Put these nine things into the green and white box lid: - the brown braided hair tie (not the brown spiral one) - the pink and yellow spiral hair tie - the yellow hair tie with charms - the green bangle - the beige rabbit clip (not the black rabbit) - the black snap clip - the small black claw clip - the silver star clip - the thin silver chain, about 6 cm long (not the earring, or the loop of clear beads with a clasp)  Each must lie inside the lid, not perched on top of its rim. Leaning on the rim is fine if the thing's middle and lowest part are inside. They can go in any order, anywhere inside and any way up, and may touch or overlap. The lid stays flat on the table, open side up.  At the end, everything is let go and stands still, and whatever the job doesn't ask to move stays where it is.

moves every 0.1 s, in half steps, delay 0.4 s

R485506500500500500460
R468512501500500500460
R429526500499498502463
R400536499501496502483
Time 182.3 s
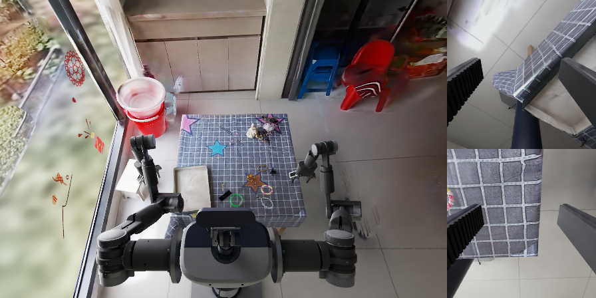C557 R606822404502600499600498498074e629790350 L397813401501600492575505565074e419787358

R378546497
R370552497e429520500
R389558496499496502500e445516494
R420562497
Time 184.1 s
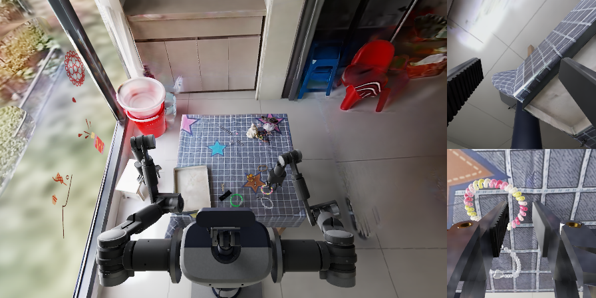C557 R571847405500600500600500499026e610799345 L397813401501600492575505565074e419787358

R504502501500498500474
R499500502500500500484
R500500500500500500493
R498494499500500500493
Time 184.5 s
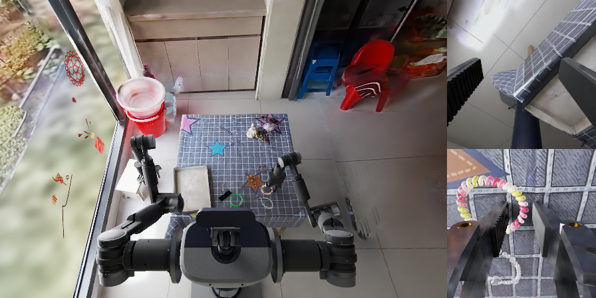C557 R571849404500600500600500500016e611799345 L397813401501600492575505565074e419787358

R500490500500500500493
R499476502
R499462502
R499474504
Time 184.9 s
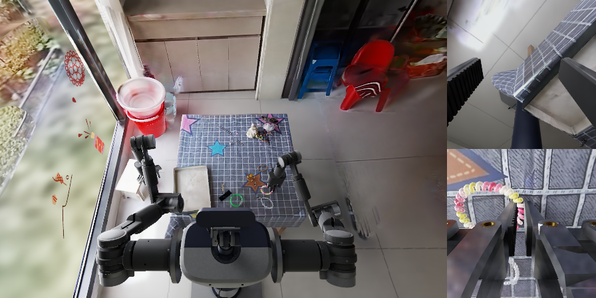C557 R571849404500600500600500500007e611799345 L397813401501600492575505565074e419787358

R499492504e508494507
Re510496503
hold
hold
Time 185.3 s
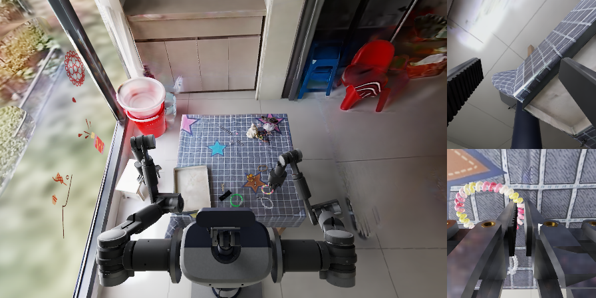C557 R572844404501600499600499500007e612798347 L397813401501600492575505565074e419787358

hold
R488490497
R475480494501498502493
R434476491503494503493
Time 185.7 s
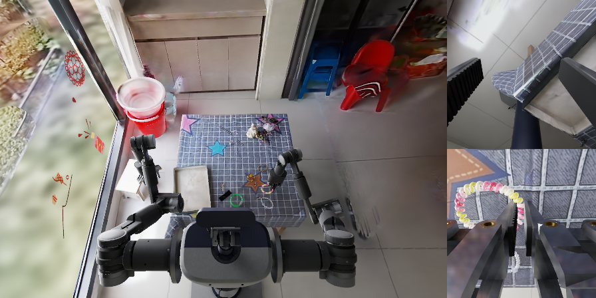C557 R571844404500600499600500500007e611797348 L397813401501600492575505565074e419787358

R400478485503492505493
R371482478504490507493
R359486475504490507493
R356488472504488507493e419490507
R356486474504488507493e419486507
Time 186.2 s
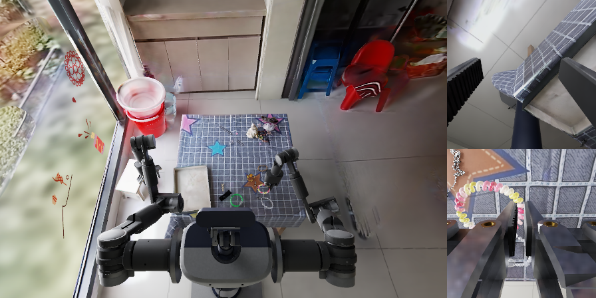C557 R559840402498600500600502503007e605797349 L397813401501600492575505565074e419787358

R359486475505488506493
R356488472504488507493
R354488471502488507493
R357486470502488507493
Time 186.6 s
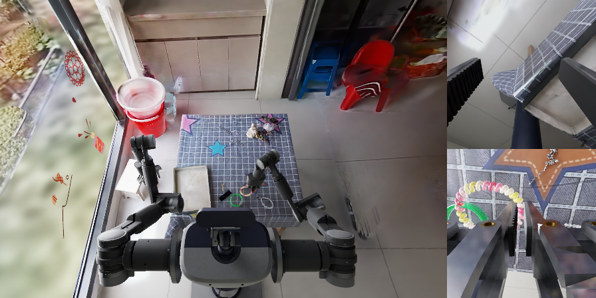C557 R531838397493600503599506510007e588795350 L397813401501600492575505565074e419787358

R357484470504488507493e424462504
R357486470504490507493e429456508
R368494475505490506493
R370502474505488506493
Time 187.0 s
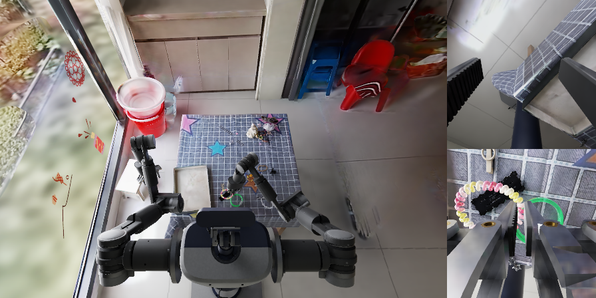C557 R502836392489599505598510518007e571791349 L397813401501600492575505565074e419787358

R406524478501492502493
R445540488502496501493e496468526
R484546499
R501544502
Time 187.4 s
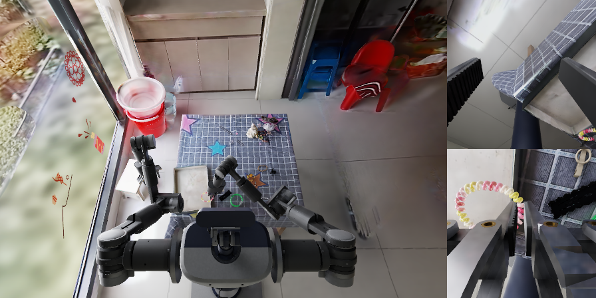C557 R474835387483598507596515524007e558784350 L397813401501600492575505565074e419787358

R502532501
R502520499
R501508498500498500514e510490515
R501504498500500500513e513486520
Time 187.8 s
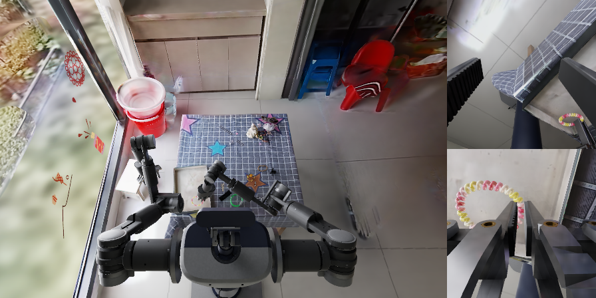C557 R466843386482598508595515526007e555780352 L397813401501600492575505565074e419787358

R506502508501500498512
R503500503
hold
hold
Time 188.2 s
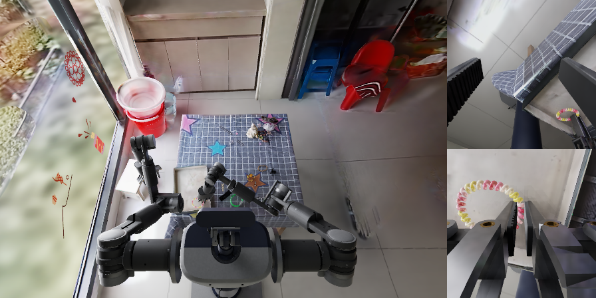C557 R466846385482598508595515526016e556780352 L397813401501600492575505565074e419787358

hold
R500486500
R500470500
R503452503500500500505
R507440504500500500505
R541450508501496498500e531478534
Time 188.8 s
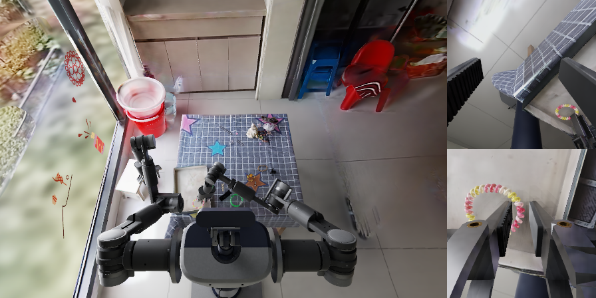C557 R467845385483598507595514527018e557778354 L397813401501600492575505565074e419787358

R576466510500492494500e559486541
R611488520499490489500
R627500521497488489500
R636510520496490486500
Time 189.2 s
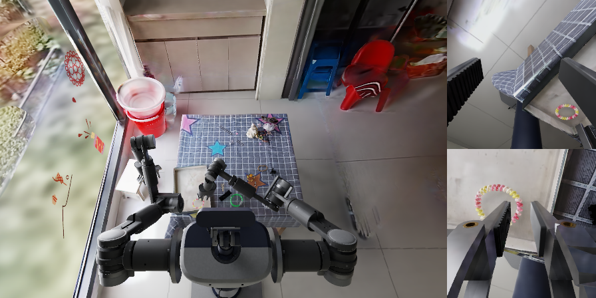C557 R470834384482598506595515528022e560776358 L397813401501600492575505565074e419787358

R638510520498490487500
R634514519497490489500
R632520520497490489500
R600532515497494491500
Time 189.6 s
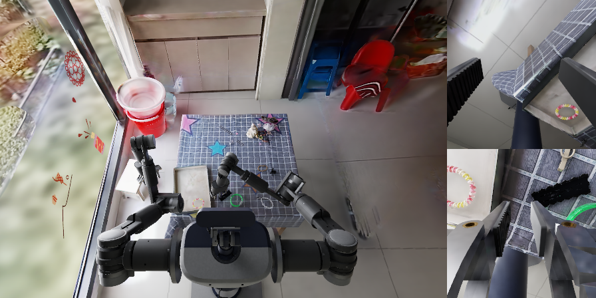C557 R495834387491600502593507536022e576776364 L397813401501600492575505565074e419787358

R572540511498496493500
R536536505
R513530500
R502516499
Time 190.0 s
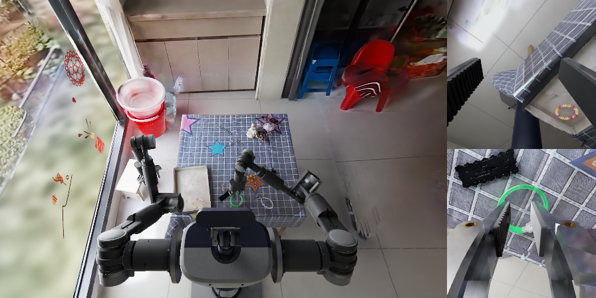C557 R520837391498600500591501542022e592778366 L397813401501600492575505565074e419787358

R501506498
hold
hold
hold
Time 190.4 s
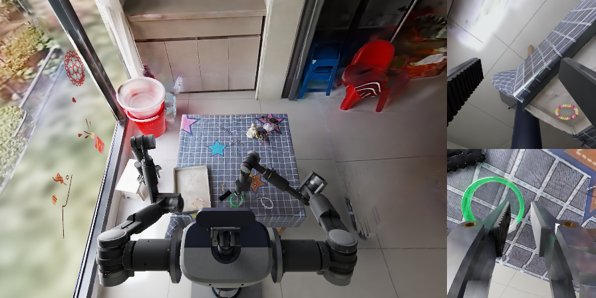C557 R524843391499600500590501544022e597779365 L397813401501600492575505565074e419787358

R502510501
R502522501
R501524498
R501520498
R500512500
R500508500
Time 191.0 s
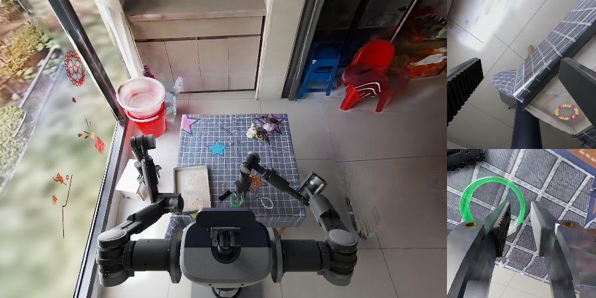C557 R523845392499600500590501544022e597780364 L397813401501600492575505565074e419787358

R500504500500500500477
R501502498500500500477
R500502500500500500487
R500502500500500500494
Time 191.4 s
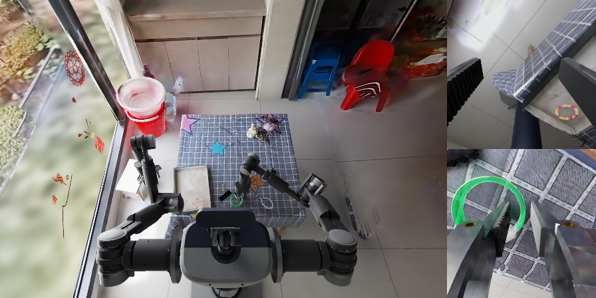C557 R523848391499600500590501544022e597781364 L397813401501600492575505565074e419787358

R500494500500500500494
R500490500500500500494
R500476500
R500464500
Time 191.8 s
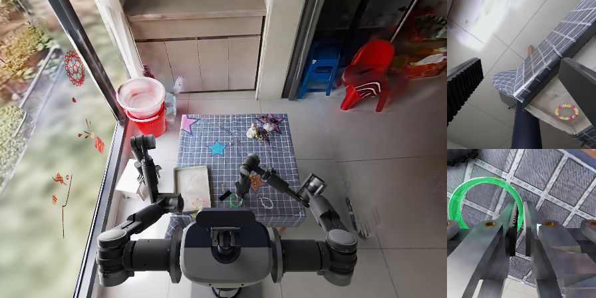C557 R523848391499600500590501544006e597781363 L397813401501600492575505565074e419787358

R499476504
R499492504
hold
hold
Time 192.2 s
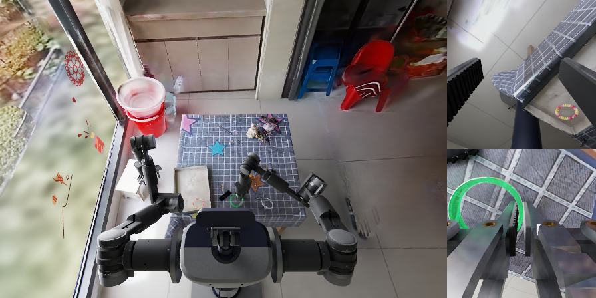C557 R524844391500600499590500544006e597780364 L397813401501600492575505565074e419787358

R491488502
R482474505501500502494
R439466517505500510494
R404466528508500515494
R378472532507500519494
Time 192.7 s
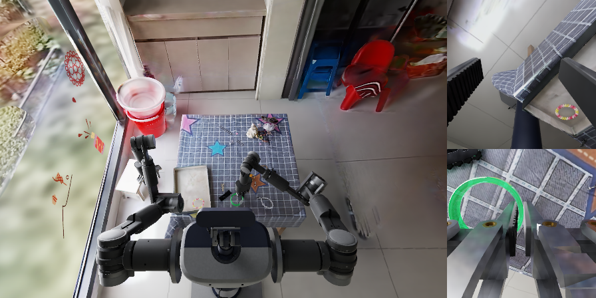C557 R524843391500600500590500544006e595779365 L397813401501600492575505565074e419787358

R366478535508500521494
R365480533510500522494
R363480532510498522494
R365488533508498521494
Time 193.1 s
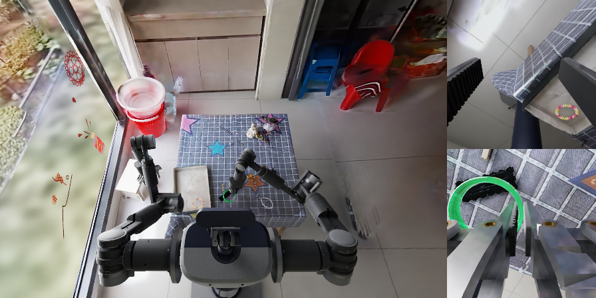C557 R506837397490599504590507544006e587777366 L397813401501600492575505565074e419787358

R366496531509500519494
R398522520506500514494
R428544510503498509494
R468552503
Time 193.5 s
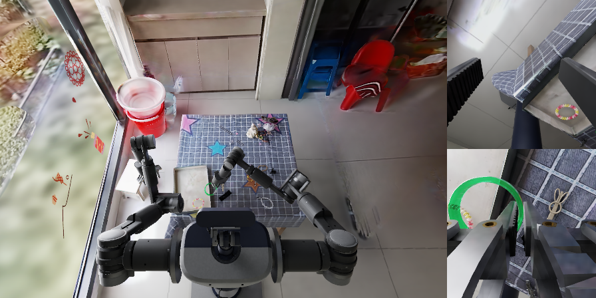C557 R478834405474596512588518545006e573774365 L397813401501600492575505565074e419787358

R491546495
R499532496
R501520498
R500508500500500500514e507494506
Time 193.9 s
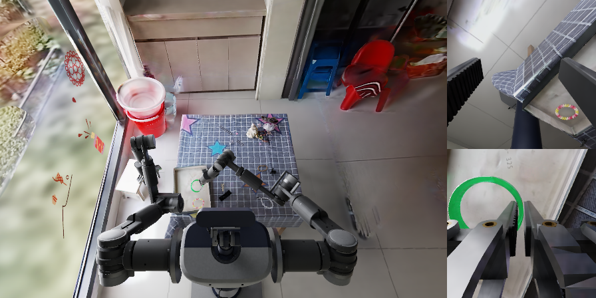C557 R463840410467593515586523545006e564774362 L397813401501600492575505565074e419787358

R501504498500500500514e508492509
R501500502500500500512
hold
hold
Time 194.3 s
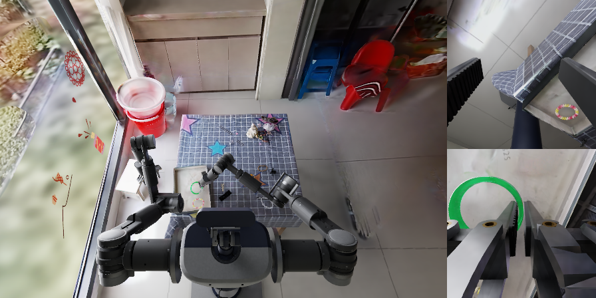C557 R462845408467593515586523546007e563775360 L397813401501600492575505565074e419787358

hold
hold
R500484500
R500468500
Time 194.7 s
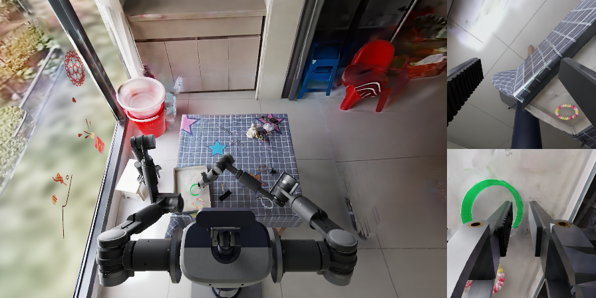C557 R462845409467593515586523546018e564774361 L397813401501600492575505565074e419787358

R506450502500502500515
R512438503499504498515
R549456504491520487511
R585476502484534476500
R610498502479542471500
R624514504476548468500e506468521
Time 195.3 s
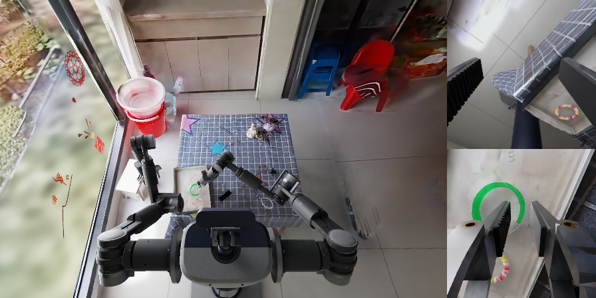C557 R464837408468594514587523544030e564771363 L397813401501600492575505565074e419787358

R598532502480538475500e504480514
R572542505487526481500
R535538500492514491500
R509530498
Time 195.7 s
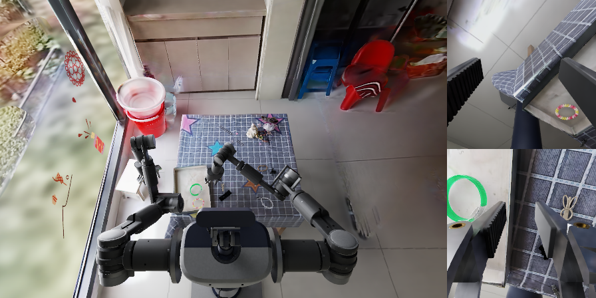C557 R486836408491600505599508512031e564766366 L397813401501600492575505565074e419787358

R500516500
R501506498
hold
hold
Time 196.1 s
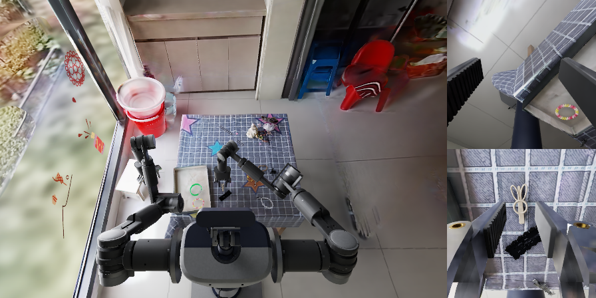C557 R495843409499600500600501500031e565764368 L397813401501600492575505565074e419787358

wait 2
R499510498500494500500
R501522496500488500500
R501524496500492500500
R501520496
R501514498
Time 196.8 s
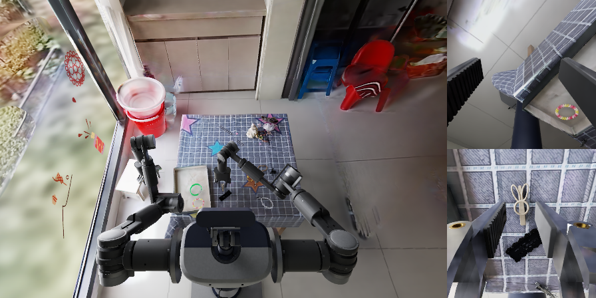C557 R495844408499600499600501502031e565765367 L397813401501600492575505565074e419787358

R500510500
R500504500500500500468
R501502498500500500468
R502502501500500500479
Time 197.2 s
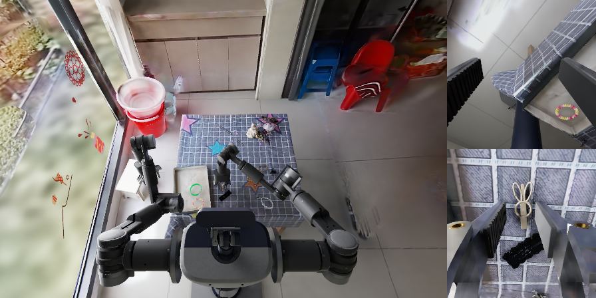C557 R495848408499600499600501505031e565767366 L397813401501600492575505565074e419787358

R502502501500500500482
R500494500500500500482
R500490500500500500482
R500476500
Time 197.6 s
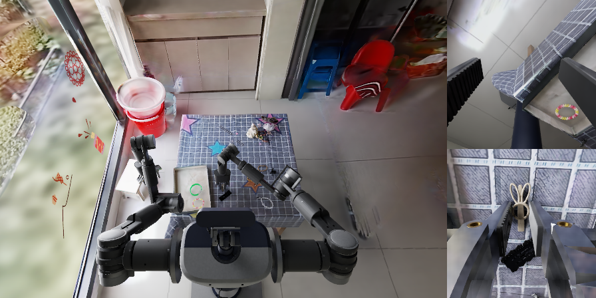C557 R495849408499600500600501505018e565767366 L397813401501600492575505565074e419787358

R500464500e504478514
R499474502e503482511
R504492507
hold
hold
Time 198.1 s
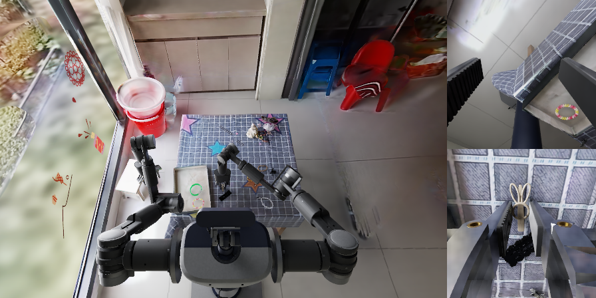C557 R495844407499600499600501505018e565766367 L397813401501600492575505565074e419787358

hold
R493488502499504502490
R486476506501508504490
R458468521501526517490
R434464532502542528490
R416468538500552534490
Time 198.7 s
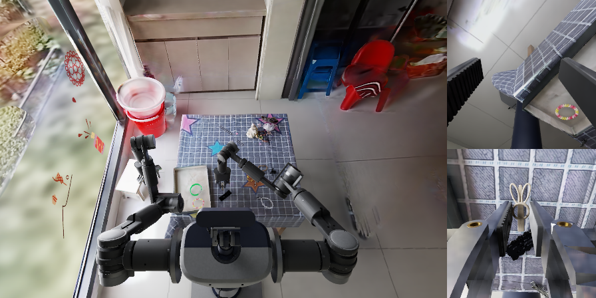C557 R495843408499600499600501504018e566764368 L397813401501600492575505565074e419787358

R410476542499556537490
R408484542501556538490
R409494540501556538490
R429520529500542529490
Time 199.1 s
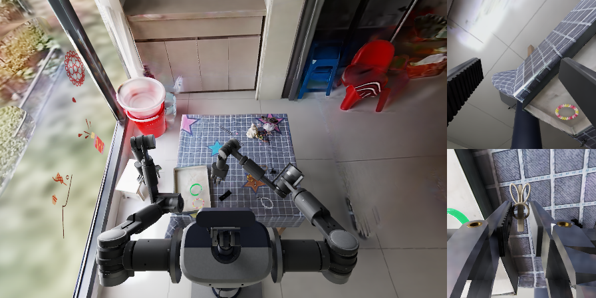C557 R483836414482598503595518476018e565765367 L397813401501600492575505565074e419787358

R447544518500530521490e496530478
R474546505499516510490e502518488
R495544496
R498528499
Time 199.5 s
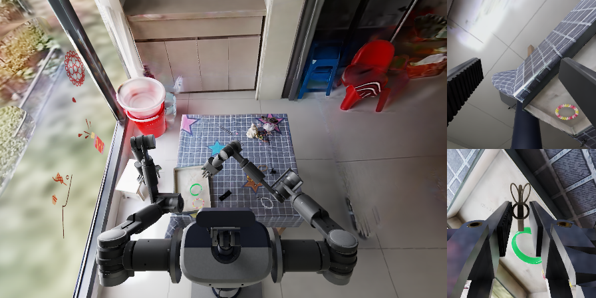C557 R465835424461590516571541443018e564771364 L397813401501600492575505565074e419787358

R499518498
R501508498499500502514
R501504498499500502513
R500502500500500500512e508492509
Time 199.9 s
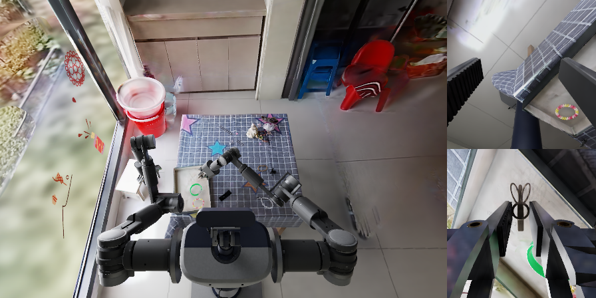C557 R461843425458589519565544438018e563774361 L397813401501600492575505565074e419787358

Re506490508
R503498503
hold
hold
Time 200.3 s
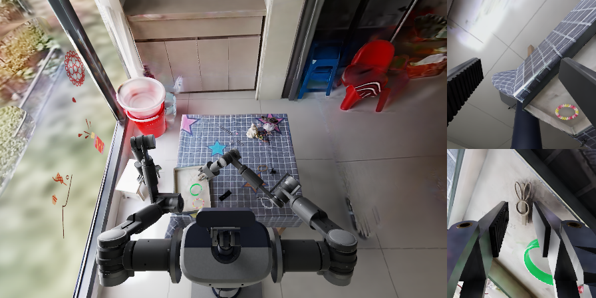C557 R460844424457588518564544438029e563775361 L397813401501600492575505565074e419787358

hold
hold
R500484500
R500468500
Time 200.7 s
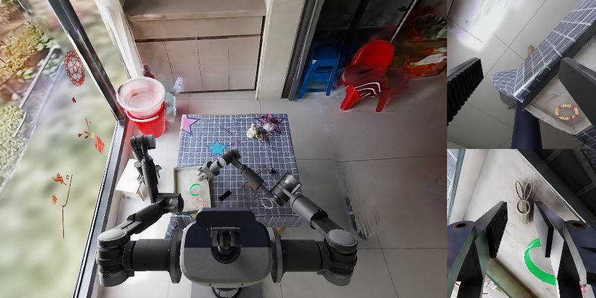C557 R461844424457589519565544438029e564774362 L397813401501600492575505565074e419787358

R505452497501502498515
R512444493499502496515
R548458473494504486511
R583478454488508478500
R603498441486508471500
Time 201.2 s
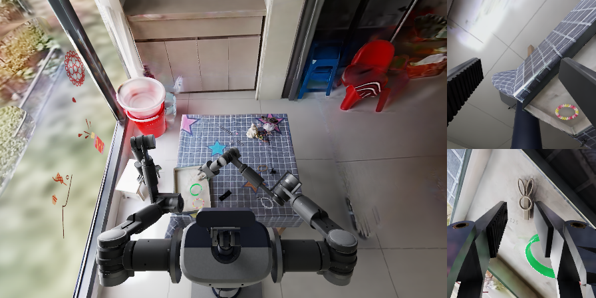C557 R462839423458589518564543437033e565773363 L397813401501600492575505565074e419787358

R613508436484508468500e535492517
R614516434483510468500e531496514
R617520437485510466500
R589532447487508475500
